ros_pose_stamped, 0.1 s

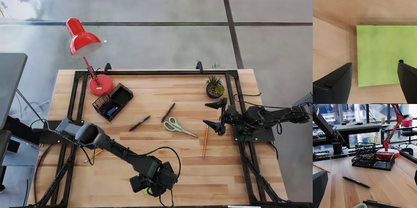R 30 -220 192, 24 97 1, 97 -24 -7, 80. L -246 28 59, -15 -6 -99, -39 92 1, 40. Camera -305 23 1026, 42 -2 -91, -2 -100 1
right_pose: {position: {x: 0.0299, y: -0.2204, z: 0.1918}, orientation: {x: -0.568, y: -0.417, z: -0.543, w: 0.457}}
right_gripper: {position: 0.0798}
left_pose: {position: {x: -0.2460, y: 0.0285, z: 0.0593}, orientation: {x: 0.197, y: -0.977, z: 0.012, w: 0.078}}
left_gripper: {position: 0.0399}

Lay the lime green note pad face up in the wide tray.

right_pose: {position: {x: 0.0299, y: -0.2204, z: 0.1918}, orientation: {x: -0.568, y: -0.416, z: -0.543, w: 0.458}}
left_pose: {position: {x: -0.2462, y: 0.0281, z: 0.0592}, orientation: {x: 0.197, y: -0.977, z: 0.013, w: 0.079}}
left_gripper: {position: 0.0798}
